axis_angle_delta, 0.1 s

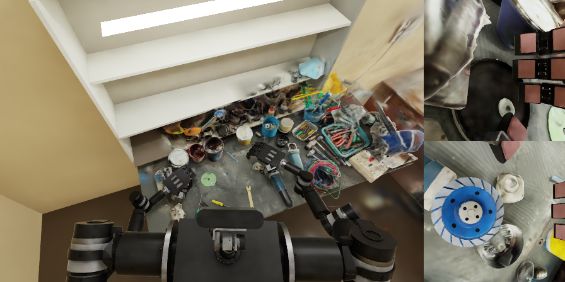R 606 -230 87, -24 81 -54, 95 8 -29, 92, tips -31 89 164, 11 185 206, 6 210 182, 8 230 153. L 505 238 30, -3 -80 -60, -100 6 -4, 29, tips -21 -99 155, -29 -132 149, -39 -147 122, -39 -164 95. Camera -111 25 1467, 55 4 -84, 3 -100 -2

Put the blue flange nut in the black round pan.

right position: 0.0 0.0 0.0; rotation: -0.91 0.15 -0.38 0.1; gripper: 9.2; thumb: 0.0 0.0 0.0; index: 0.0 0.0 0.0; middle: 0.0 0.0 0.0; ring: -0.1 0.0 0.0
left position: 0.0 -0.1 0.2; gripper: 3.6; thumb: 0.0 0.0 0.0; index: -0.2 -0.5 0.5; middle: 0.2 -0.9 0.7; ring: 0.2 -0.9 0.6
